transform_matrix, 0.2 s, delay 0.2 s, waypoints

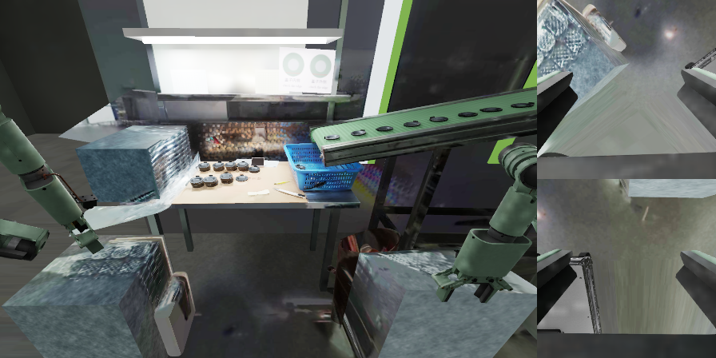R 432 -456 9, 2 0 -100, -3 -100 0, 75. L 497 423 131, 22 -1 -98, -64 -76 -13, 75. Base. Camera 95 0 492, 90 0 -44, 0 -100 0
right matrix: 0.999 -0.026 0.021 0.432 -0.026 -1.000 -0.001 -0.456 0.021 0.000 -1.000 0.009; gripper: 0.075
left matrix: 0.741 -0.635 0.217 0.497 -0.648 -0.761 -0.015 0.423 0.175 -0.130 -0.976 0.131; gripper: 0.075
base: 0.000 0.000 0.000

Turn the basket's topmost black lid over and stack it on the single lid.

left matrix: 0.707 -0.686 0.168 0.491 -0.686 -0.724 -0.069 0.404 0.169 -0.066 -0.983 0.128
